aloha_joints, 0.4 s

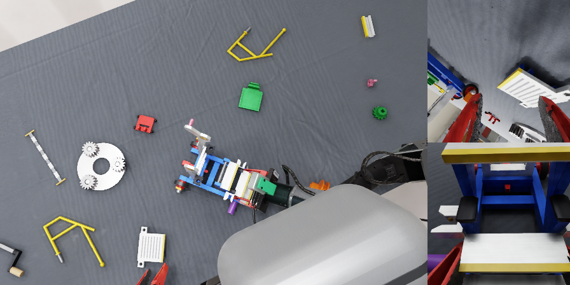R joints -22 138 -40 -115 -63 62, 265 -44 48, 64 59 -49, 67 -74 -1, 72. L joints 30 94 -25 109 43 72, 167 254 71, 46 -46 -76, 9 88 -48, 45. Camera 217 68 923, 21 -10 -97, -44 -90 0
[0.522, 1.641, -0.432, 1.900, 0.758, 1.261, 0.50, -0.385, 2.417, -0.692, -2.002, -1.093, 1.082, 0.79]

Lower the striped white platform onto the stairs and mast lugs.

[0.498, 1.554, -0.438, 1.838, 0.711, 1.458, 0.50, -0.385, 2.417, -0.692, -2.002, -1.093, 1.082, 0.35]
